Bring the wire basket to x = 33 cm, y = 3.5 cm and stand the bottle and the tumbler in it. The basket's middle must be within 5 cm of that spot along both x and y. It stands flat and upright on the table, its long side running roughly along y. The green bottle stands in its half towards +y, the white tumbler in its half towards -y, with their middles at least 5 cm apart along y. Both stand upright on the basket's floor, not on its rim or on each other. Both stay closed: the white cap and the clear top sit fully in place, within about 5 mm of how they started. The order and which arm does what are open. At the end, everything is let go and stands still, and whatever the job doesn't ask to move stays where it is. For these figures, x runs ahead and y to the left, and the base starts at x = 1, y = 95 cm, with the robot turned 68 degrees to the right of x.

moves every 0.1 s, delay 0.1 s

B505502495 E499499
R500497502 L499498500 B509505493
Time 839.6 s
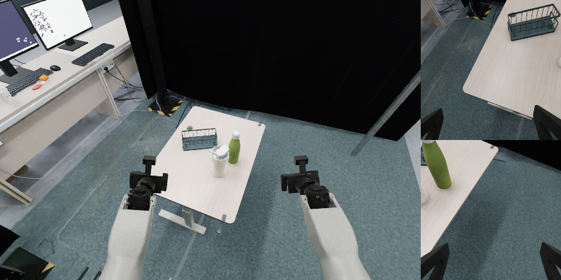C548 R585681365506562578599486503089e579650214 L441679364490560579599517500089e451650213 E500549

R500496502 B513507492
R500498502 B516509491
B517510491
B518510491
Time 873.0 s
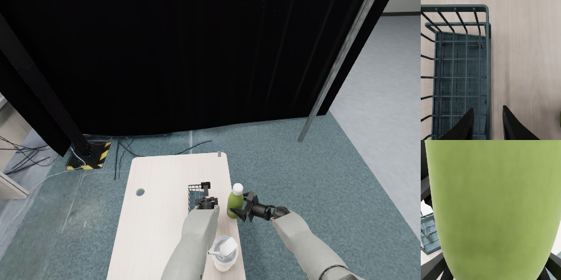C547 R528729365416532544547502588071e580645256 L496740369497587549600500506029e476647245 E500549

L487486485504505500517e468510472
L481492477506508501515e456511466
L473497472508509501522e452510461
L466500471508509502515
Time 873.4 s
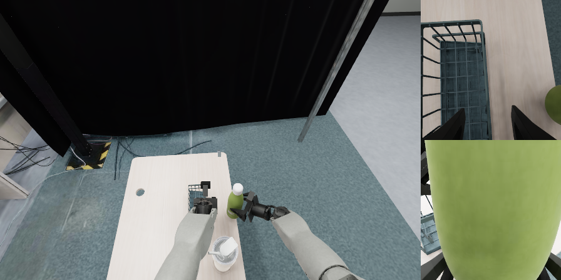C547 R528729365416532544547502588071e580645256 L494732365503583556600498498049e466650236 E500549

L471500472507509501522
L477498474508509500515
L480497475509509500522
L481499473508510500515
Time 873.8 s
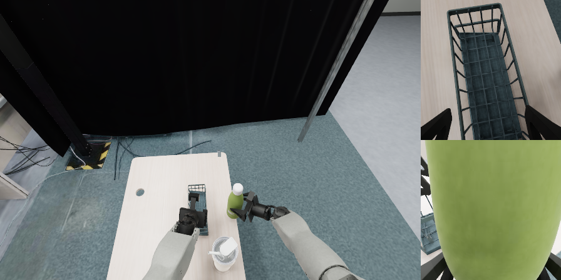C547 R528729365416532544547502588071e580645256 L483731355510576564599499486076e450651222 E500549

L482501470507509500510
L481502469507508500500
L486502468506508499500
L490503468506508499500
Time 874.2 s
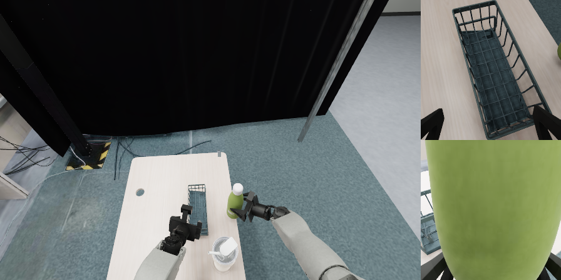C547 R528729365416532544547502588071e580645256 L477730343520568570596499473088e436648210 E500549

L492503468506508499500
L494504467506507499500
L495505466505506498500e487492474
L498506466505506498500
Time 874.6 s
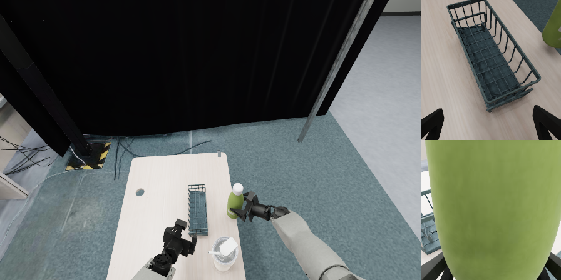C547 R528729365416532544547502588071e580645256 L475731331529561574593500464088e429644201 E500549

L500507465504506498500
L501505467504505499500
L501505468505505499500
L503506468505506498500
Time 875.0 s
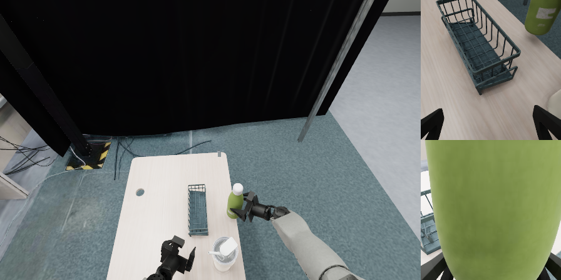C547 R528729365416532544547502588071e580645256 L475732320535555576591500459088e425642194 E500549

L505508467505506497500
L504508467505506497500
L505508467505506497500
L508508467506506497500
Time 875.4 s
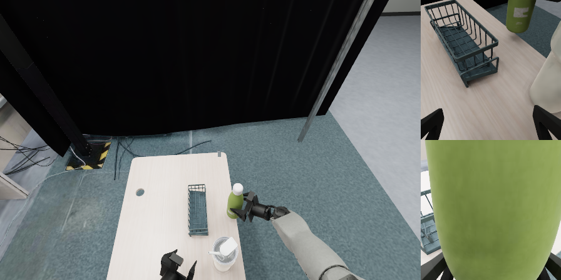C547 R528729365416532544547502588071e580645256 L477733309543547577588499452088e423639188 E500549

L510508469508507496500
L513508470509508495500
L516509473510508493500
L519508477511508492500
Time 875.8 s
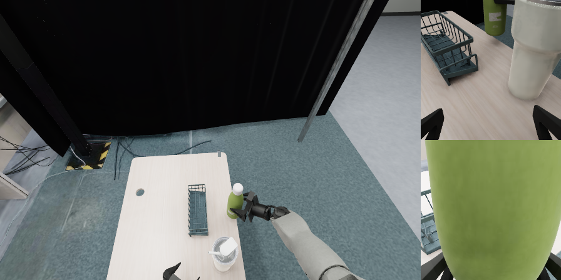C547 R528729365416532544547502588071e580645256 L481735297553534578582500443088e424638186 E500549

L526508481511508491500
L526505489511508491500
L518503496508505494500
L514503504505503497500e518509509
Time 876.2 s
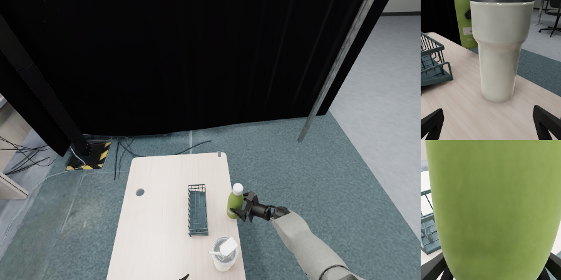C547 R528729365416532544547502588071e580645256 L489738288565516575576499435088e429641188 E500549

L515502505503503497500e518508508
L512502505502501498500
L511500505
L508501505
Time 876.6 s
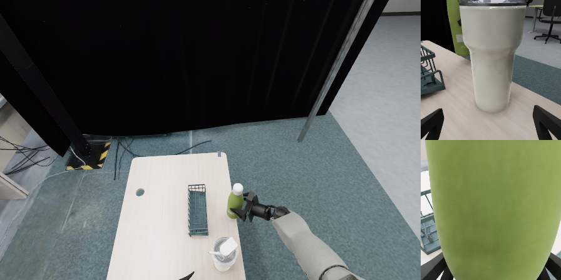C547 R528729365416532544547502588071e580645256 L494738290567511574574500433088e435644192 E500549

L505501503
L505501505
L506501505
L506501505
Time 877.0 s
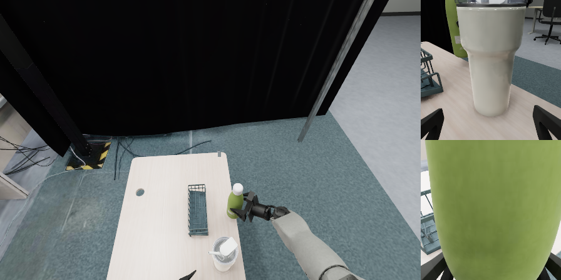C547 R528729365416532544547502588071e580645256 L495739292567511574574500433088e436645193 E500549

L506500505
L506501505
L505502504e509503501
L504501502e508503500
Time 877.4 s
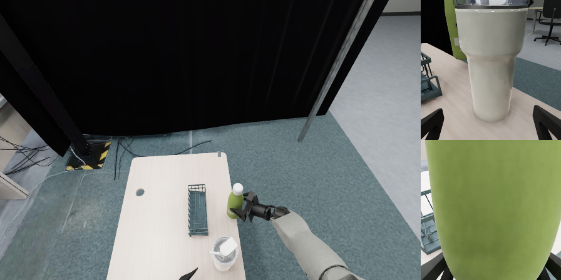C547 R528729365416532544547502588071e580645256 L497739293567510574574500433088e437645194 E500549

L504501500
L504502498
L502502498
L501501498
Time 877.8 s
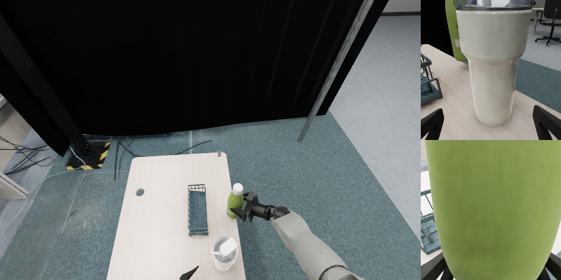C547 R528729365416532544547502588071e580645256 L497738295567510574574500433088e439646194 E500549

hold
L501502499
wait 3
L507501506
L514501512500501499500
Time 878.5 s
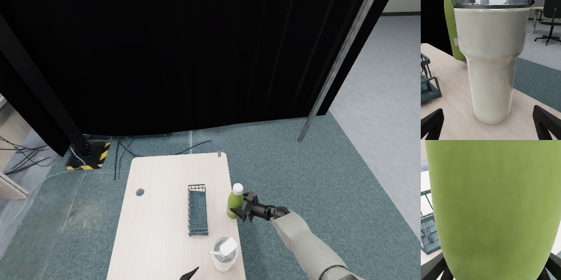C547 R528729365416532544547502588071e580645256 L498739294567511574574500433088e440646194 E500549

L521500519
L525499525
L524500527
L524501527
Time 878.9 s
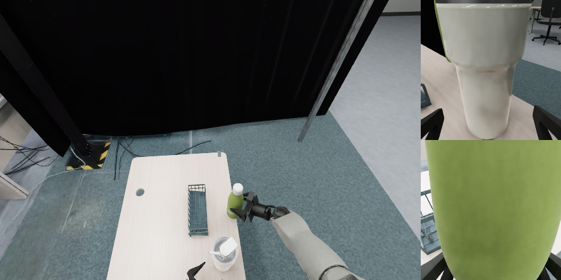C547 R528729365416532544547502588071e580645256 L505739300568510572573499431088e444648199 E500549

L519502524
L517502521
L512501516
L508502511
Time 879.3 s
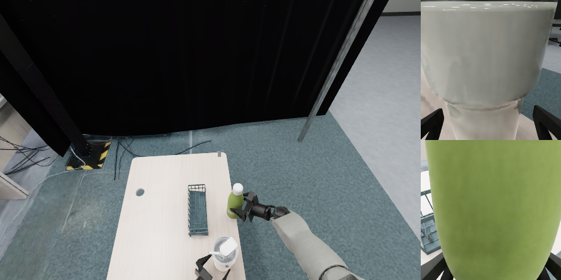C547 R528729365416532544547502588071e580645256 L512740308568510572573499432088e449650205 E500549

L508501511
L510503512
L507501510501499500460e512503508
L504499507501499499460e509502503
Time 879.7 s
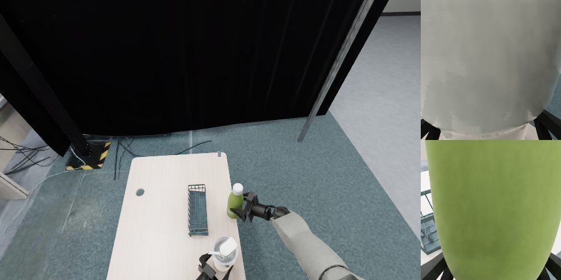C547 R528729365416532544547502588071e580645256 L515741311568510573573500432084e452650209 E500549

L502499502501500499460
L501499501501500499460
L500499501501500499460
L499490501
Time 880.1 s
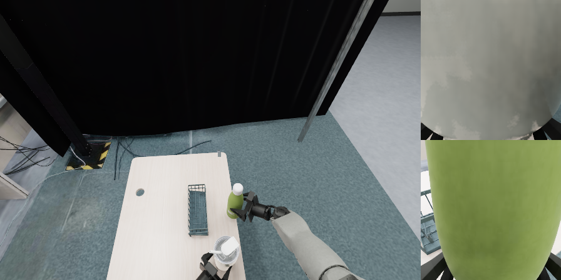C547 R528729365416532544547502588071e580645256 L516741312568510573573500432080e454650208 E500549

L499481501
L498473505501498499490
L496470509501497499490
L492464520502494499490
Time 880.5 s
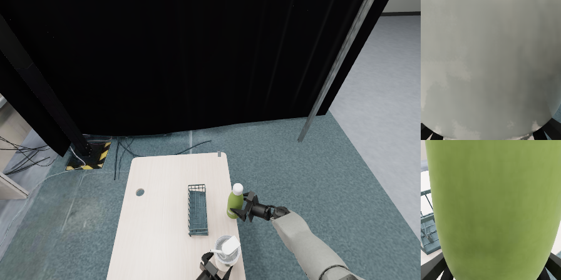C547 R528729365416532544547502588071e580645256 L516735312568513573573499432080e451649203 E500549

L488457531502491499490
L487452539503489499490
L488451540503489498490
L488456538502490498490
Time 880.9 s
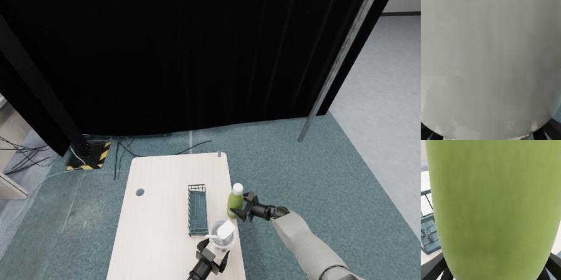C547 R528729365416532544547502588071e580645256 L511719325557512581582500443080e448648199 E500549

L488461537502491499490
L489469534502493499490
L490474531502495498490
L491478531502496498490
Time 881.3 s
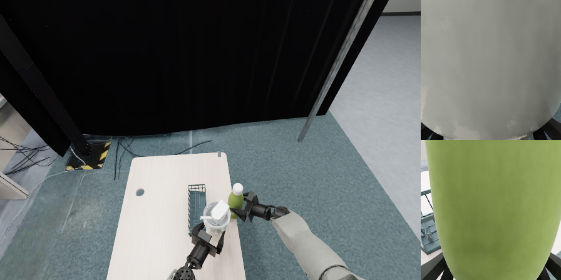C547 R528729365416532544547502588071e580645256 L506710337549513586587500451080e448649200 E500549

L490479532503496499490
L490480533503496499490
L489480533503496499490
L489483533502497499490
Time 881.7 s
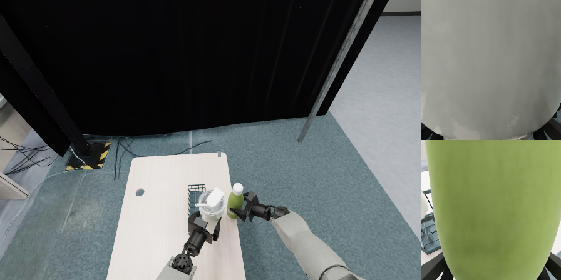C547 R528729365416532544547502588071e580645256 L502706346545512588589500454080e449649205 E500549

L488486533502497499490
L487487534502497499490
L488487534503498499490
L489487534503498499490
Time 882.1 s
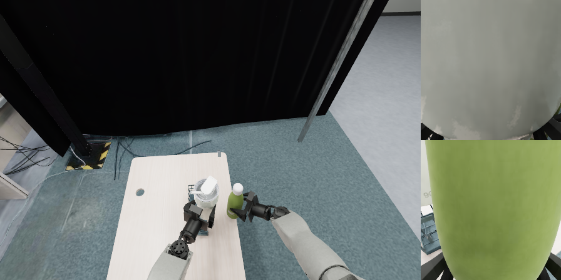C547 R528729365416532544547502588071e580645256 L496703356542513590591500458080e449650212 E500549

L488488534503498499490
L488488534502498498490
L488489534502498499490
L488491534502497499490
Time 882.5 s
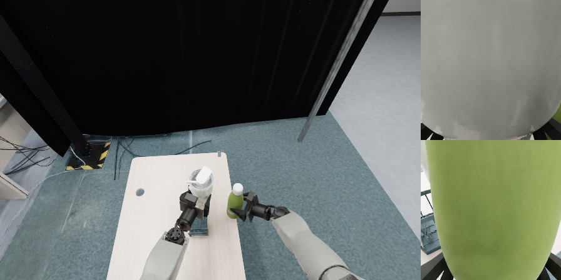C547 R528729365416532544547502588071e580645256 L491702367540513591592500460080e449651221 E500549

L488492534503497499490
L489498531503497499490
L490501527503498499490
L494499519502498498490
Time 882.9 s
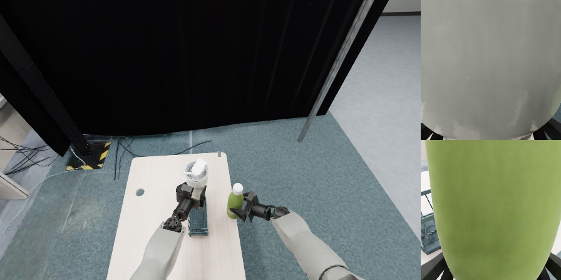C547 R528729365416532544547502588071e580645256 L486705378537513592593501463080e450650230 E500549

L497501514503499498490
L499502511503499499490
L500502509
L501498507
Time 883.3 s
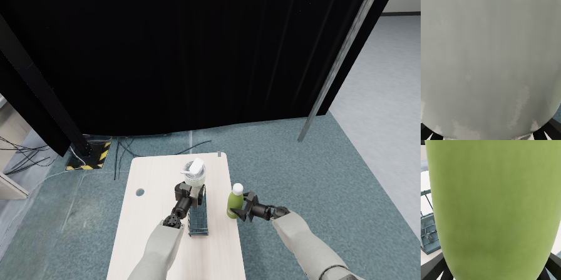C547 R528729365416532544547502588071e580645256 L484709381535513593593500464080e452650235 E500549

L502497507504500499490
L502495507503500499490
L502495506
L502496506
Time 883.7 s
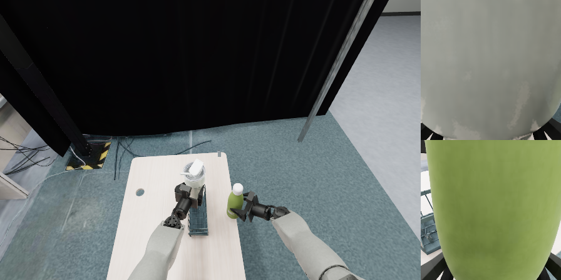C547 R528729365416532544547502588071e580645256 L484711381535513593594500465080e453650237 E500549

L502498506
L502498506503500499490
L502495506503500499490
L502493507503500499490
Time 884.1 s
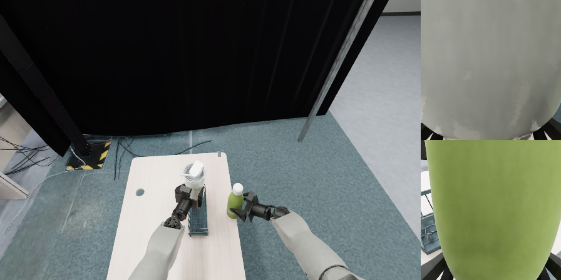C547 R528729365416532544547502588071e580645256 L483714381535513593594500465080e453650238 E500549

L502491507503500499490
L502490507503500499490
L502490506503500499490
L502490506503500499490
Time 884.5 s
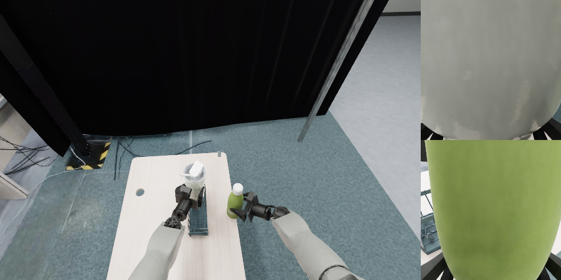C547 R528729365416532544547502588071e580645256 L483714381535513593593500465080e453649239 E500549

L502490506503500499490
L502492505
L501495503
hold
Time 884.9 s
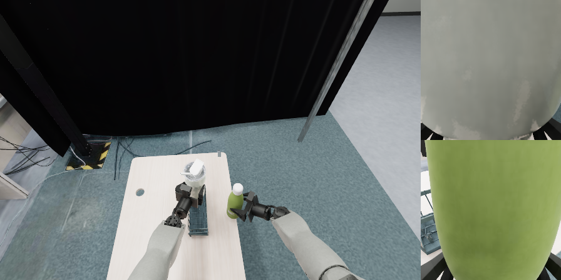C547 R528729365416532544547502588071e580645256 L484712383535511593593500464080e454649240 E500549

hold
hold
L500503497
L500505495
L500507494
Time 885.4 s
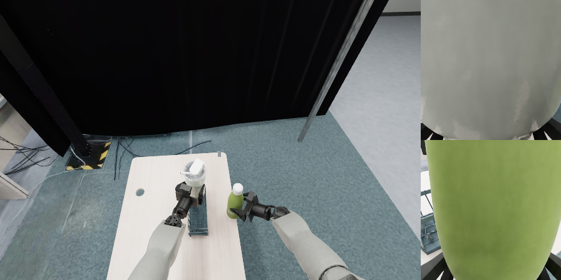C547 R528729365416532544547502588071e580645256 L484712382535510593593500464080e454649240 E500549

L500508494
L500509496
L501510497
L501511499
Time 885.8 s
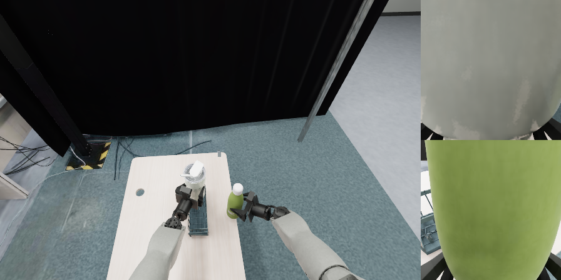C547 R528729365416532544547502588071e580645256 L484714381535510593594500465080e454649239 E500549

L501509500
L501507501
L501507501
L500509501
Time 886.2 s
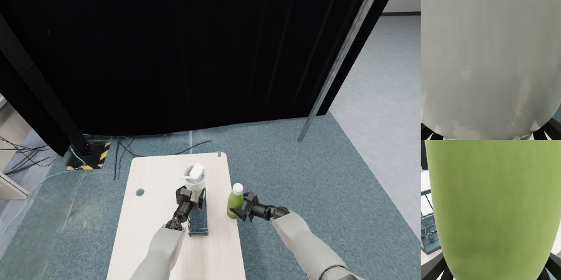C547 R528729365416532544547502588071e580645256 L484717380535510593594500465080e455649241 E500549

L500510501
L501509501
L501508501
L501508500
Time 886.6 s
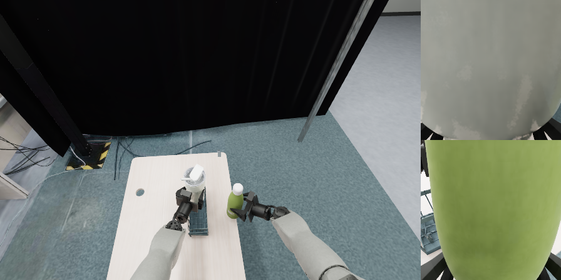C547 R528729365416532544547502588071e580645256 L484720381535510593594500465080e456649244 E500549

L501508500
L500509500
L500509501
L500509501
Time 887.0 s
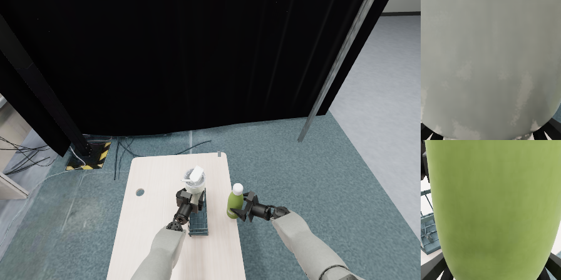C547 R528729365416532544547502588071e580645256 L483723380535510593594500465080e457648246 E500549

L501508501
L501508501
L501509501
L500509501
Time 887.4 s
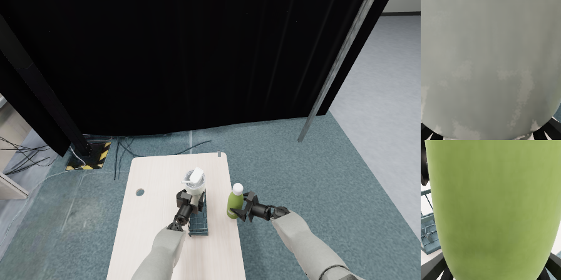C547 R528729365416532544547502588071e580645256 L483726380535510593594500465080e459647250 E500549

L500508501
L500508501
L501509501
L500507501
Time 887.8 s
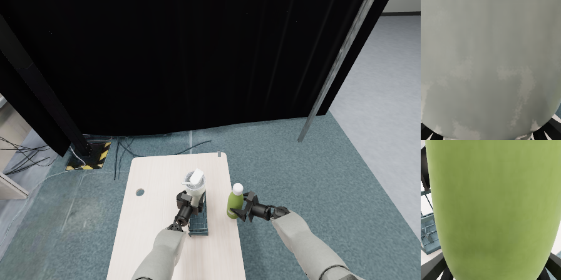C547 R528729365416532544547502588071e580645256 L483729380535510593594500465080e460646253 E500549

L500503501
L500503500
L500503499
L500503499
L500503499
L500503499
L500502499
L500502499
L500502499
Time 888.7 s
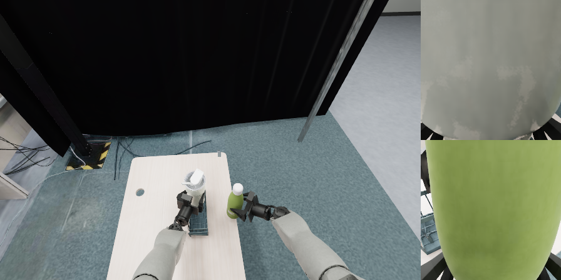C547 R528729365416532544547502588071e580645256 L484729381535510593594500465080e461646255 E500549

L499502499
L499502499
L499502499
L500502499
L500502500
L499502500
L499502500
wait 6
L500501500500500500514
L500501500500500500510
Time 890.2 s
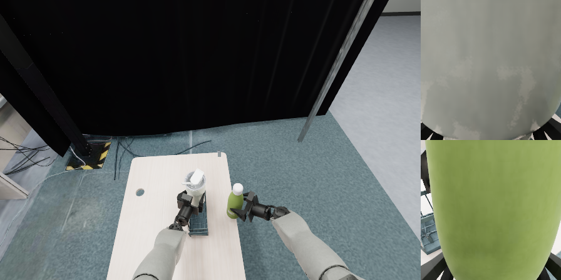C547 R528729365416532544547502588071e580645256 L484729381535510593593500464080e461646255 E500549

L500501500500500500509
L500502499
L500503499
L500503498
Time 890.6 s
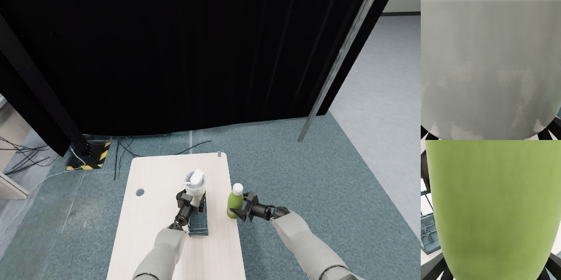C547 R528729365416532544547502588071e581645255 L484729381535509593593500464088e461646254 E500549

hold
R495494496500503500490 L497501491
R491488491500505500490 L494500483
R485479487501507500490 L491503475
R482482477499507500490 L488506470
R483486477499505500490 L490506475
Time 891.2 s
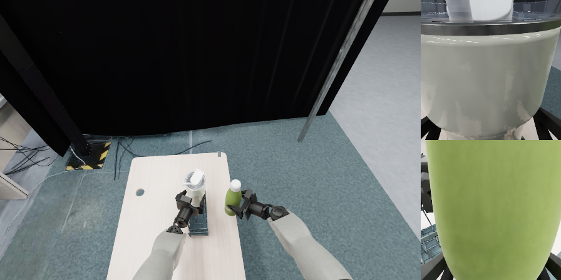C547 R524721365420532551554500584071e583647246 L483726377536507593593500464088e458648247 E500549

R482485481499505500490 L491505479
R479481483500506499490 L491501482
R475472487502507500490 L491498483
R473475486501505501490 L484501481
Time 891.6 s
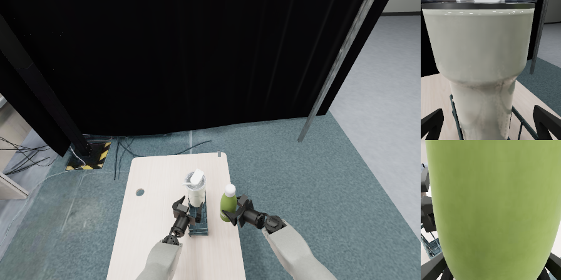C547 R518715357425533558561501579071e583650231 L481726368536508593593500463088e454650237 E500549

R469480484499504501490 L479504479
R476487489 L482505483
R476487493 L479504488
R475488494501501500490 L476502491
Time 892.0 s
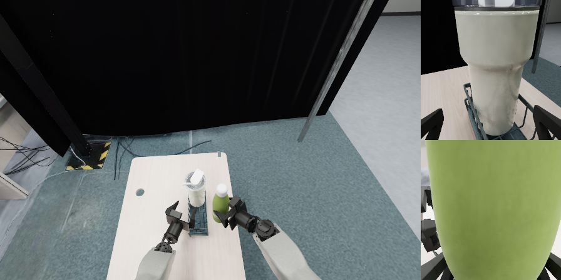C547 R509708353428533561565501576071e580651223 L474727362535509593593500465088e450650230 E500549

R471486494 L471500494
R468486494 L467500494e489500493
R465489494 L470502494e492500494
R466491497 L478504493
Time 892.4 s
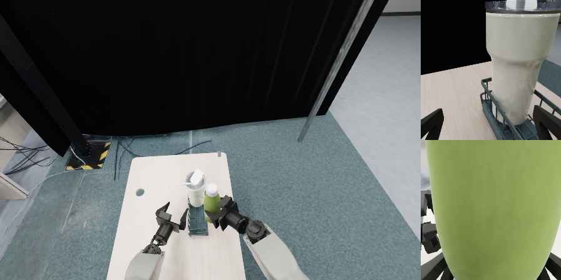C547 R498703351429533562566501575071e575651221 L460726360534509594594500466088e445650227 E500549

R468497501500501500490 L490504495
R471501505 L492502497
R480502505 L496501498
R486504506501501500490 L495502498
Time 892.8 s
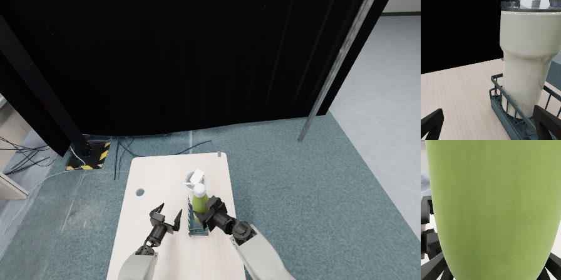C547 R489703351430533563567501574071e569651222 L458726359535509593593500464088e443650227 E500549

R488506506 L493502498
R489506505 L493501499
R491503504 L492502499
R492502505 L492502498
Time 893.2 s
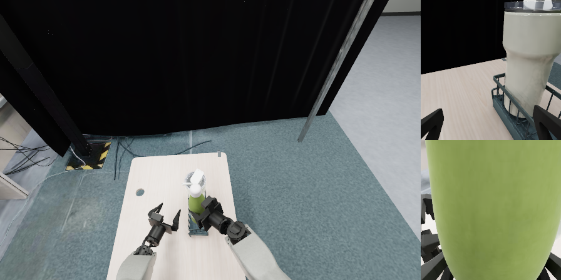C547 R486706352430534564568501574071e566651224 L456726359535509593593500464088e443650227 E500549

R494502503 L494502498
R494502501 L496501499
R495503501 L499502499
R496503501
